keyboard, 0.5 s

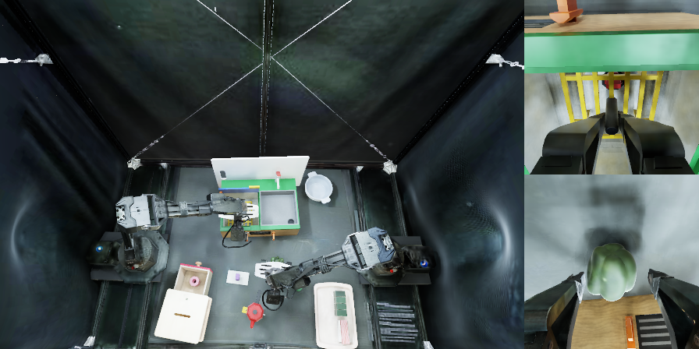R 77 1205 193, 4 94 34, -99 0 10, 62. L -68 1170 395, 0 98 21, -100 0 -2, 12. Camera 1239, 2 90 44, 100 -2 0

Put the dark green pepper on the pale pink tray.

R> d1 f4 w1 L> r2 w1 x12
